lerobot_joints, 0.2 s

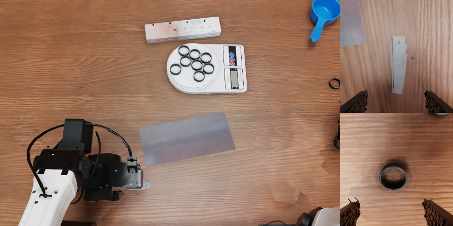R joints -32 97 58 -52 -1 -33, 235 -402 50, -2 0 -100, 1 -100 0, 51. L joints -3 63 31 -56 23 87, 142 177 71, 0 -39 -92, -100 1 0, 50. Camera 21 46 901, 33 1 -94, -2 -100 -1
{"right_j1.pos": -31.8, "right_j2.pos": 97.1, "right_j3.pos": 58.4, "right_j4.pos": -52.0, "right_j5.pos": -0.8, "right_j6.pos": -33.4, "right_grip.pos": 58, "left_j1.pos": -3.1, "left_j2.pos": 63.3, "left_j3.pos": 31.0, "left_j4.pos": -56.4, "left_j5.pos": 22.5, "left_j6.pos": 86.8, "left_grip.pos": 56}

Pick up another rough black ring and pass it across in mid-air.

{"right_j1.pos": -31.3, "right_j2.pos": 99.6, "right_j3.pos": 55.4, "right_j4.pos": -46.0, "right_j5.pos": -0.8, "right_j6.pos": -32.9, "right_grip.pos": 59, "left_j1.pos": -3.1, "left_j2.pos": 63.3, "left_j3.pos": 31.0, "left_j4.pos": -56.4, "left_j5.pos": 22.5, "left_j6.pos": 86.8, "left_grip.pos": 56}
